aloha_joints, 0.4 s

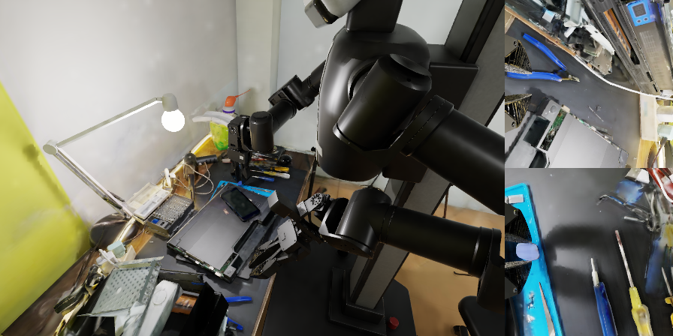R joints -43 -23 79 -104 -137 -89 -83, 363 -99 32, 1 0 -100, -97 24 -1, 19. L joints 66 23 -3 -149 31 23 50, 190 303 100, 63 35 -69, 36 -92 -14, 22. Camera 85 662 717, 23 -76 -61, -96 -29 0
[1.157, 0.401, -0.054, -2.605, 0.550, 0.398, 0.868, 0.24, -0.751, -0.407, 1.372, -1.818, -2.397, -1.559, -1.444, 0.21]

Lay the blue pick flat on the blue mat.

[1.157, 0.401, -0.054, -2.605, 0.550, 0.398, 0.868, 0.25, -0.722, -0.388, 1.360, -1.796, -2.372, -1.541, -1.439, 0.00]
